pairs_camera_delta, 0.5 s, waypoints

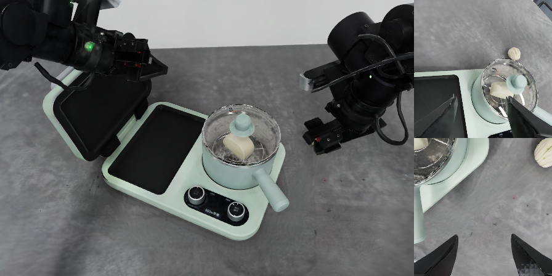R 217 12 553, -6 52 85, 89 -35 28, 50. L -91 -114 519, 64 6 77, 74 22 -63, 46. Camera 629, 0 -63 -78

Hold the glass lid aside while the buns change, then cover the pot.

R: position x=+0 y=+0 z=+0 rotation rx=+0.0 ry=+0.0 rz=+0.1 grip=+1 | L: position x=+138 y=+71 z=+29 rotation rx=+9.0 ry=-10.7 rz=+18.5 grip=+1
